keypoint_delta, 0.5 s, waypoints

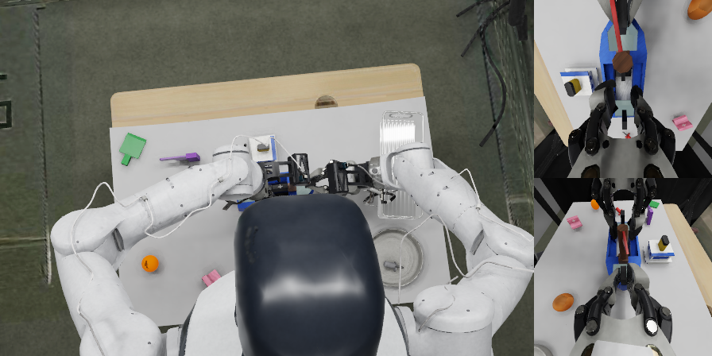R 101 1528 239, -93 35 -9, -10 0 100, 11. L 6 1527 229, 31 95 2, 11 -1 -99, 24. Camera 1625, 0 99 16, 100 0 0

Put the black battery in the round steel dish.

R500500500499500510501500489 L513550499507499498506498507
